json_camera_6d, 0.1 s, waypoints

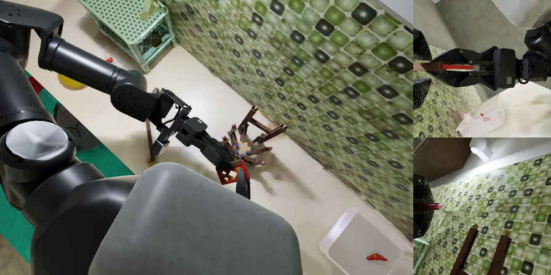R 93 94 574, -11 -97 -22, 33 -24 91, 5. L 65 72 582, 75 65 -10, 33 -24 91, 22. Camera 851, 0 -15 -99
{"right": {"position": [0.093, 0.094, 0.574], "rotation": [0.937, -0.033, -0.347, 0.329, -0.242, 0.913], "gripper": 0.005}, "left": {"position": [0.065, 0.072, 0.582], "rotation": [-0.567, 0.720, 0.401, 0.334, -0.244, 0.911], "gripper": 0.022}}

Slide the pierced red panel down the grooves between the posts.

{"right": {"position": [0.093, 0.094, 0.574], "rotation": [0.938, -0.034, -0.345, 0.327, -0.244, 0.913], "gripper": 0.000}, "left": {"position": [0.065, 0.074, 0.580], "rotation": [-0.580, 0.713, 0.394, 0.335, -0.233, 0.913], "gripper": 0.000}}
